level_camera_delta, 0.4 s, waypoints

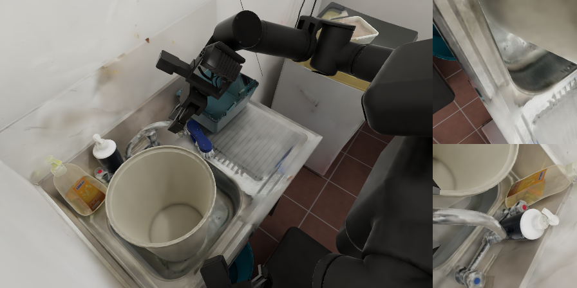R -120 551 470, -60 78 -18, -7 18 98, 44. L 53 699 109, 9 75 66, 91 -33 26, 107. Camera 933, 0 81 58, 100 1 0

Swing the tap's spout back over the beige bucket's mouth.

R490514485497504501489 L500500500500500500499
